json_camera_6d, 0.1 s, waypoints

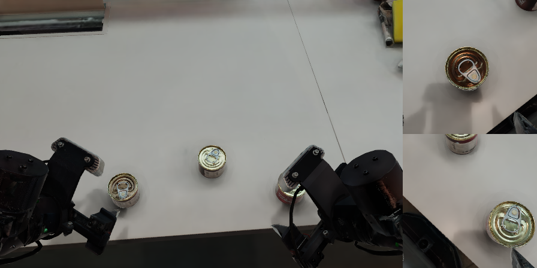R 149 120 553, -45 8 89, 69 -60 40, 88. L -176 107 558, 32 -2 95, 86 43 -28, 88. Camera 609, 0 -56 -83
{"right": {"position": [0.149, 0.120, 0.553], "rotation": [-0.569, -0.793, -0.215, 0.688, -0.603, 0.403], "gripper": 0.088}, "left": {"position": [-0.176, 0.107, 0.558], "rotation": [0.397, -0.905, -0.155, 0.860, 0.426, -0.282], "gripper": 0.088}}

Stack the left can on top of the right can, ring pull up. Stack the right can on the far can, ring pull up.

{"right": {"position": [0.170, 0.106, 0.572], "rotation": [-0.568, -0.793, -0.220, 0.685, -0.603, 0.409], "gripper": 0.088}, "left": {"position": [-0.164, 0.104, 0.579], "rotation": [0.395, -0.904, -0.161, 0.860, 0.426, -0.280], "gripper": 0.088}}
